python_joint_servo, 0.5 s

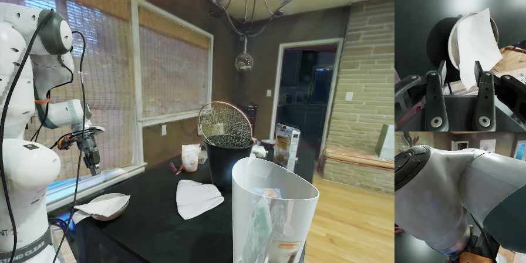R joints 25 4 32 -136 -22 115 68, 268 295 169, 4 -47 -88, 8 -88 47, 45. Camera 9 -604 547, 70 68 -21, 70 -71 2
arm.servo_j([0.436, 0.077, 0.564, -2.371, -0.385, 2.003, 1.180])
arm.gripper.move(0.045)

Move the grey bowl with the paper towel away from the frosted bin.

finish()
